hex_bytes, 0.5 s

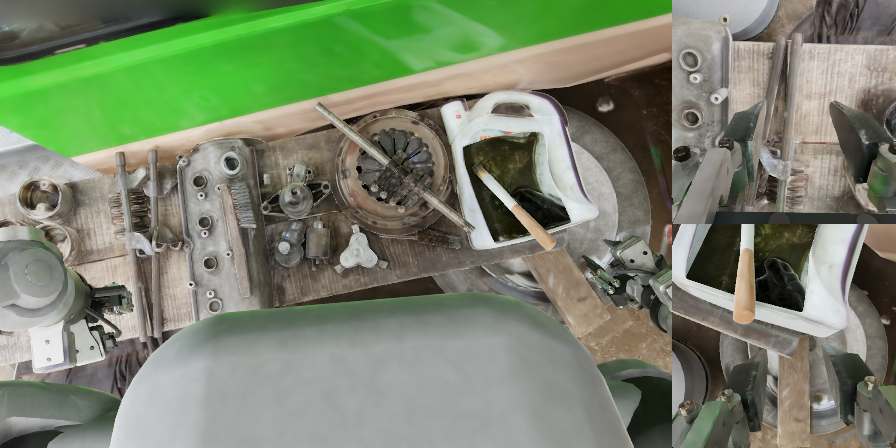R 408 975 107, -17 86 49, 77 -19 60, 39. L -333 954 13, 2 100 -9, -98 0 -22, 43. Camera 1120, 0 99 15, 100 0 0

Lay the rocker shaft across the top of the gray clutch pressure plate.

done
